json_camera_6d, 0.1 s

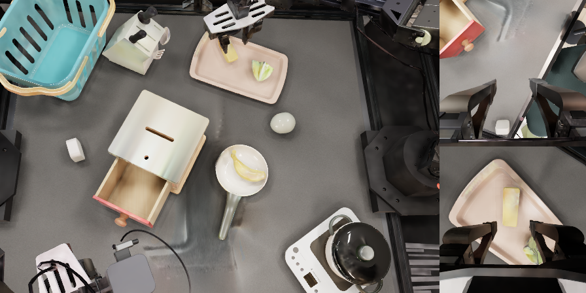R 34 -236 838, -9 30 95, 89 -41 21, 45. L -178 216 537, 7 22 97, 43 87 -23, 42. Camera 781, 10 -30 -95
{"right": {"position": [0.034, -0.236, 0.838], "rotation": [-0.456, -0.859, 0.232, 0.886, -0.412, 0.213], "gripper": 0.045}, "left": {"position": [-0.178, 0.216, 0.537], "rotation": [0.899, -0.436, 0.037, 0.432, 0.872, -0.229], "gripper": 0.042}}

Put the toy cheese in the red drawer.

{"right": {"position": [0.029, -0.242, 0.835], "rotation": [-0.432, -0.873, 0.229, 0.897, -0.387, 0.216], "gripper": 0.046}, "left": {"position": [-0.177, 0.216, 0.536], "rotation": [0.900, -0.434, 0.035, 0.430, 0.872, -0.233], "gripper": 0.042}}
